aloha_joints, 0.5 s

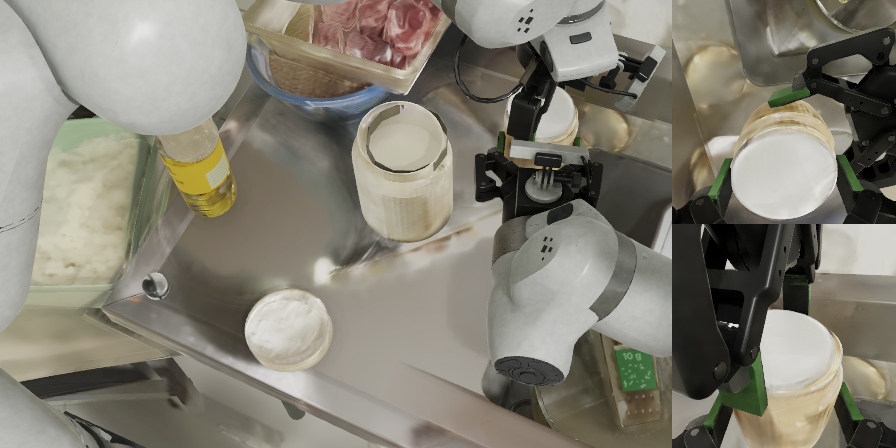R joints 20 56 28 -105 -153 113 151, 605 92 37, 95 24 -21, 25 -97 0, 87. L joints -11 38 -16 -97 14 134 66, 611 96 74, 1 -1 -100, -99 13 -1, 87. Camera -13 -6 891, 42 29 -86, 41 -91 -11
[-0.196, 0.665, -0.280, -1.699, 0.237, 2.340, 1.153, 0.96, 0.348, 0.981, 0.490, -1.829, -2.673, 1.972, 2.632, 0.96]

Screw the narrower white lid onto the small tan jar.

[-0.199, 0.670, -0.280, -1.687, 0.237, 2.319, 1.151, 1.00, 0.343, 0.973, 0.491, -1.840, -2.683, 1.975, 2.636, 1.00]
